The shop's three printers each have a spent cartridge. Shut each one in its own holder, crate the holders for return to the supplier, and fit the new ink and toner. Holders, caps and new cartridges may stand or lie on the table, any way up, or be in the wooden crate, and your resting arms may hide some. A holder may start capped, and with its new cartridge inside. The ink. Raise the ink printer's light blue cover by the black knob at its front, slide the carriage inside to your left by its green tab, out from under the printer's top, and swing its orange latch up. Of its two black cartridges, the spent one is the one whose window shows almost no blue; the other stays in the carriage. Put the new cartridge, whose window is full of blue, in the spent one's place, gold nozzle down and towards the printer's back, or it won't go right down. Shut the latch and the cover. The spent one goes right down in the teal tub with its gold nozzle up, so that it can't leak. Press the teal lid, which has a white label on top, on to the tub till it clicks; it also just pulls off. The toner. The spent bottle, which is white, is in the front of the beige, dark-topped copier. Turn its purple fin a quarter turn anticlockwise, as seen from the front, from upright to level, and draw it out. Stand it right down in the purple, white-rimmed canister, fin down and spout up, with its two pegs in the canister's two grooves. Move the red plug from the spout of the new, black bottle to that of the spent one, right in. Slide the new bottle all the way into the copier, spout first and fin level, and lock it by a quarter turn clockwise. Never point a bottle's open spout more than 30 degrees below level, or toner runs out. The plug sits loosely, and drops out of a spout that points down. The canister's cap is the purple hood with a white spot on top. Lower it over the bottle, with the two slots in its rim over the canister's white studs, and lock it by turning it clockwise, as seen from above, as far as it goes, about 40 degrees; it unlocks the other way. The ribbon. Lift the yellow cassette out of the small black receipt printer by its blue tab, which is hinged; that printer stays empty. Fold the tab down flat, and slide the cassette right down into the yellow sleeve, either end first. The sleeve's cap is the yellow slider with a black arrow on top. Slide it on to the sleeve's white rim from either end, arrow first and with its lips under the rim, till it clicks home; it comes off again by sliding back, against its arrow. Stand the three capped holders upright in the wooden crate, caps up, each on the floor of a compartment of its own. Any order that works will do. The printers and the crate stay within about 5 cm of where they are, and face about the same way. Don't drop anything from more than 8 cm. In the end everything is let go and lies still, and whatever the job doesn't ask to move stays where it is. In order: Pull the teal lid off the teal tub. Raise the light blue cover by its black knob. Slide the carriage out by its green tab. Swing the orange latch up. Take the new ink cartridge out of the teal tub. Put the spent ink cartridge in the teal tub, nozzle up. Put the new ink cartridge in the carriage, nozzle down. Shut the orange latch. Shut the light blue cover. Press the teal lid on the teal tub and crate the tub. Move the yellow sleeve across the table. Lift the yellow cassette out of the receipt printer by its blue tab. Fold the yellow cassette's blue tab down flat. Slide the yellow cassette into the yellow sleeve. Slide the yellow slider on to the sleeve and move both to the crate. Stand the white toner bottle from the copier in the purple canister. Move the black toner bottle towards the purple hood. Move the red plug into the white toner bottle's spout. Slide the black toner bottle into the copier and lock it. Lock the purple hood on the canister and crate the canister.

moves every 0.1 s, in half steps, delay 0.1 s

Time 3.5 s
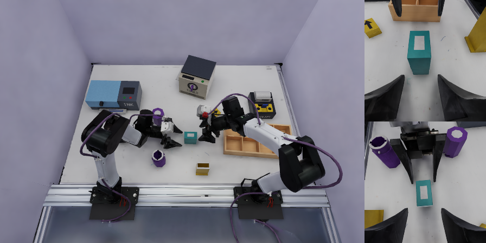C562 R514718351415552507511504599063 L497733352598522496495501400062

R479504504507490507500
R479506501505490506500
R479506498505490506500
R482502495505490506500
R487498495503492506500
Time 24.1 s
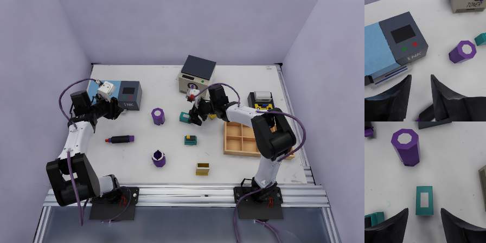C562 R505728379419554524530501595062 L426705381542550576589495454036

R500498503 L424498530494462508500
R500496503 L418508530494460508500
R500496503 L420516529496460507500
L418518533497460508500
L438506528501470507500
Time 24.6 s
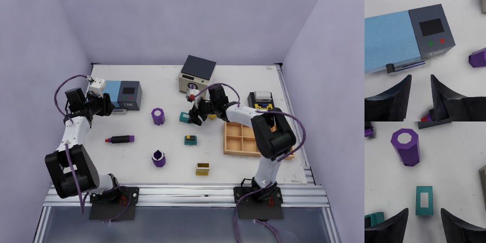C562 R505728379419554524530501595062 L413709385525557579596495473036

L445498530505474509500
L451492530508478509500
L451494530510478510500
L454496527508480509500
L460494524510482507500
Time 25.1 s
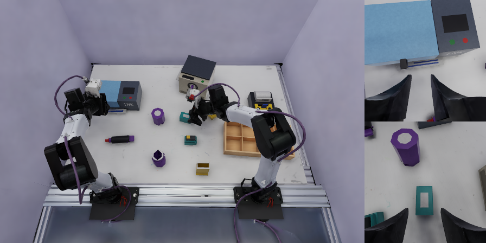C562 R505728379419554524530501595062 L406714388514561578599497485036

L463492522510484507500
L465492522508484506500
L467492520508484506500
L468494519508486506500
L470490517508486506500
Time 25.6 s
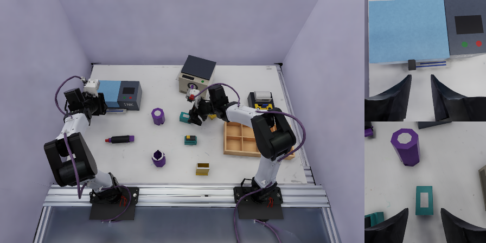C562 R505728379419554524530501595062 L402716389508561579600499491036

L474486516508488506500
L478484515510490505500
L483482514510492505500
L484482515510494505500
L485484514508494503500
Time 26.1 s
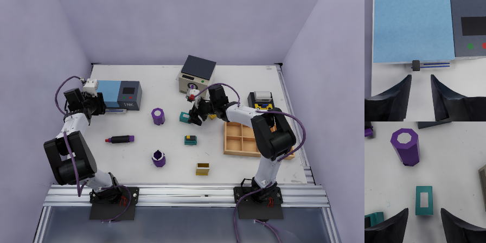C562 R505728379419554525530501595062 L400717390505561579600500494036

L484484512508494503500
L486486511508494503500
L490488510506496503500
L494492505
hold
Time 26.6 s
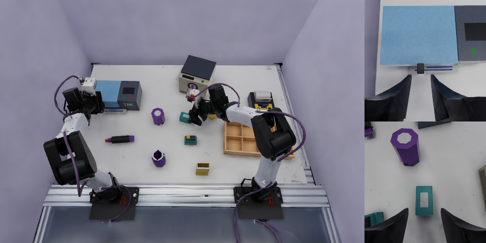C562 R505728379419554525530501595062 L398715391502558581600501496036

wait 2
L505510509
L509524519
L509532524
L508536526
L511522517500502500495
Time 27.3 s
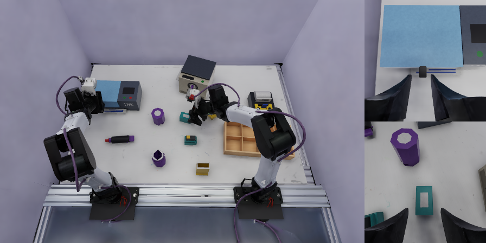C562 R505728379419554525530501595062 L398718393501559581600501498036

L510508513503502500495
L510498507503502500490
L511498506503502500490
L511500503500504500490
L513502502500504500490
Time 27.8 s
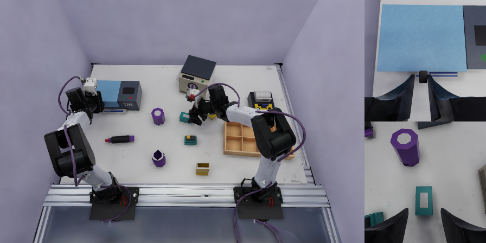C562 R505728380419554525530501595062 L398720395501558581600501498023

L508502500500502500490
L507502499500502500490
L501502499500500500492
L501502499500500500493
L501502499500500500495
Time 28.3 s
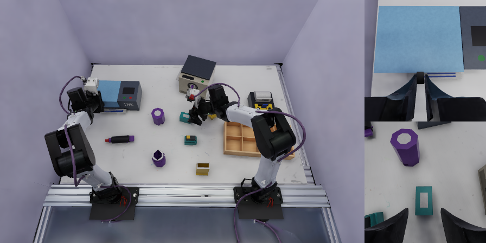C562 R505728380419554525530501595062 L399720395502558581600501497014

L501502499500500500495
L500490500501500501505
L499476501
L498462504504500502500
L497450508507500502500
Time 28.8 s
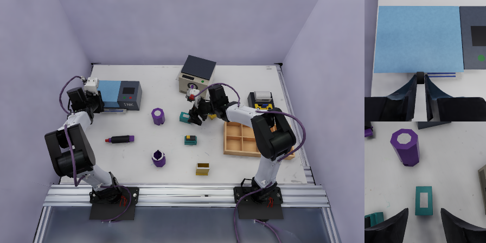C562 R505728380419554525530501595062 L399720395502558581600501497014

L500438511510502502500
L500426514511502503500
L499414517514502503500
L499404520517502503500
L499396525518502505500
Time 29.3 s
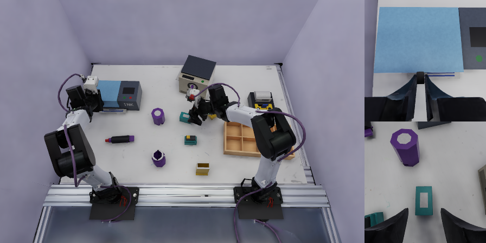C562 R505728380419554525530501595062 L399718395502560580600501497014

L501392530520502503500
L500390535520502503500
L502384540523502503500
L501380545525502504500
L501378551528502504500
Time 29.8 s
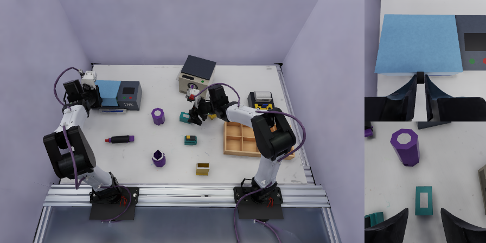C562 R505728380419554525530501595062 L399712396502562578600500497014

L503376555531502504500
L502378561531502504500
L504382562530504502500
L502390564527502502500
L502406564523502501500
